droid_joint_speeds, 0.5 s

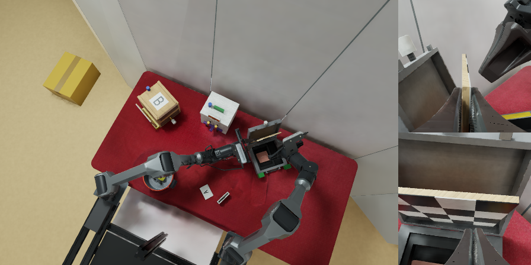R joints -17 122 -87 60 53 -105, 503 -301 131, 50 58 -64, 77 -64 2, 0. L joints -47 157 -112 -2 -50 11, 469 -218 135, 67 -72 15, -70 -69 -18, 6. Camera 99 -110 1290, 24 13 -96, 42 -91 -1

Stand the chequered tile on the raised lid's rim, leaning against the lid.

[0.01, 0.01, -0.02, 0.00, 0.00, 0.02, 1.00, 0.00, 0.00, 0.00, 0.02, 0.01, -0.01, 0.79]
